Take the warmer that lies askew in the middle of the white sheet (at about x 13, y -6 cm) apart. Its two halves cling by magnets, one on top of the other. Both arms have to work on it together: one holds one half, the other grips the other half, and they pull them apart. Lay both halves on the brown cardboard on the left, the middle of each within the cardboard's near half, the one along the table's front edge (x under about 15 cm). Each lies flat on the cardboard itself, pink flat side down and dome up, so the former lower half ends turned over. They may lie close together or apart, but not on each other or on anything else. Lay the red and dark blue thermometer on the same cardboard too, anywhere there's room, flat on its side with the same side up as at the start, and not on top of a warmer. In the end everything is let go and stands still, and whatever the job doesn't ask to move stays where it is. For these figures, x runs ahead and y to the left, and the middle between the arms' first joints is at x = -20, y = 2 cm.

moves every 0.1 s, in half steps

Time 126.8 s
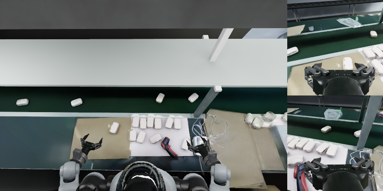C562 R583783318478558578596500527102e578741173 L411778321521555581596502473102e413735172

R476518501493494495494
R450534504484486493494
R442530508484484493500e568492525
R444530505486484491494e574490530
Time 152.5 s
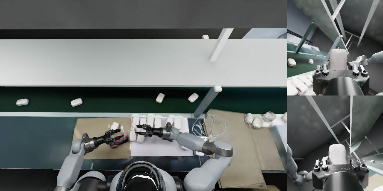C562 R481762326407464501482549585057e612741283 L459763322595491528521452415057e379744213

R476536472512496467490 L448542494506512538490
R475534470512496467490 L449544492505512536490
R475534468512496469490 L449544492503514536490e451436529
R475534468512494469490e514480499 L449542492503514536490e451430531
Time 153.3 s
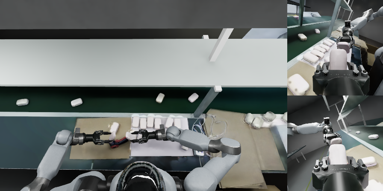C562 R471780317401514495501538592057e618731286 L438779318591540510524470407057e362721224

R473532467512494469490 L447544493505512536490
R475532466512494469490 L449542490505512536490
R473532467512494469490 L453540491505514536490
R470530463512494469490e480506521 L454538493505514536490e487458517
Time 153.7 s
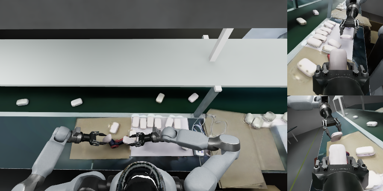C562 R467789312408539495507529595057e616728290 L428788316578563504521480404057e359713227

R468532466512494469490e472514524 L453538491505512536490e489462515
R468530464512494469490 L453540489505514536490
R470532465512494469490 L453538489503514536490
R468530466514494469490 L453538491505514536490
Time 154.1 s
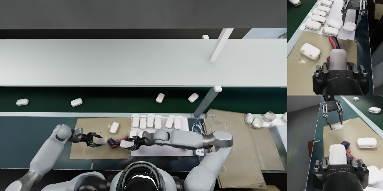C562 R463798307421561498511518598057e608730297 L417796315558581500516488402057e358707230

R470532465512494469490 L455538491505514534490
R468530462512494469490 L455538491505514534490
R471534467512494469490e411496565 L454538493505514536490
R468532464510492469490e389450595 L455538491505514536490
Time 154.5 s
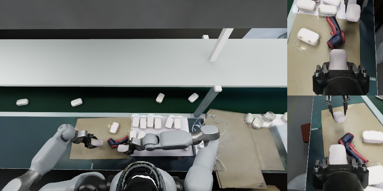C562 R457806301438578501512509599057e593732308 L406804313535594498509495401057e357704232

R479546476512492469490 L461540490505514534490
R482554483513494473490 L467544490503512532490
R491538488507496484490e427466540 L484528493502508518490
R495530495503496495490e458470525 L497528495501504504490
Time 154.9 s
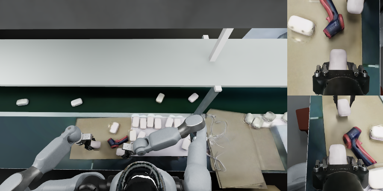C562 R454814298450586504510501600057e575724320 L401811312518598499503498400057e356700237

R499532506 L498534498
R500536500 L493536495
R497528496e474482512 L493528497
R498524492e471474516 L495524497
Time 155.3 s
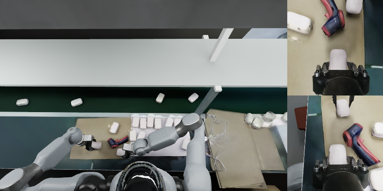C562 R454819298450586504510502599057e572721322 L401817312518598499503498400057e356697241

R500518502 L496520499
R500516502 L496516499
R498512498 L496514501
R497512495e481488508 L496512501
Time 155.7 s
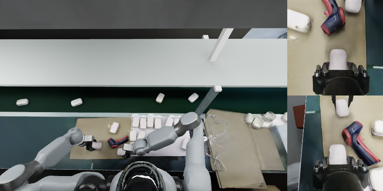C562 R454822298450587504510501600057e570719323 L401820312518598499503498400057e356695245

R497514495e479486508 L496512499
R500512500 L498514498
R500508498 L498508498
R497502496 L498502498
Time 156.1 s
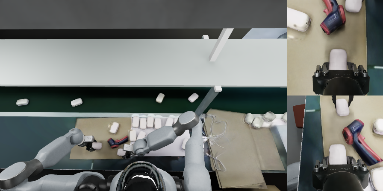C562 R455824298451587504510501600057e568718324 L400822311518598499503498400057e356693247

R497500496 L498502500
R497500496
R497500496
R497502496
